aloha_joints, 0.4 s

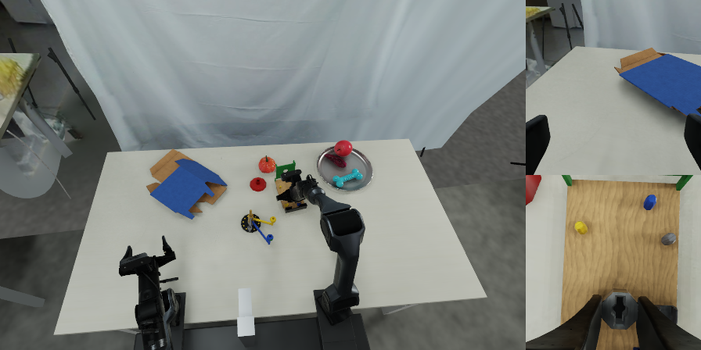R joints -13 113 -66 0 26 -1, 420 -177 45, 37 9 -92, 24 -97 0, 25. L joints 14 1 -1 -1 21 2, 170 334 171, 92 30 -25, 31 -95 -2, 100. Camera -149 -11 1054, 56 -4 -83, -3 -100 3
[0.236, 0.026, -0.024, -0.011, 0.359, 0.033, 1.00, -0.231, 1.975, -1.150, 0.006, 0.451, -0.010, 0.25]

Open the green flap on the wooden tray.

[0.236, 0.026, -0.024, -0.011, 0.359, 0.033, 1.00, -0.237, 1.920, -1.074, 0.011, 0.473, -0.002, 0.14]
